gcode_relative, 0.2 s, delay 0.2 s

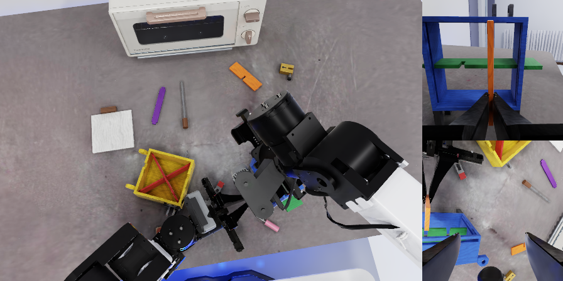R 317 -87 217, 35 24 -90, 78 46 43, 64. L 261 -94 71, 33 -94 2, -94 -33 1, 5. Camera 153 10 764, 34 -4 -94, -14 -99 0

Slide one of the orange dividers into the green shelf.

T1 G91 G1 X0.9 Y-4.8 Z-0.9 A2.7 B3.9 C-11.8 S64.5
T2 G91 G1 X0.2 Y0.6 Z-0.4 A0.0 B0.0 C0.0 S0.0
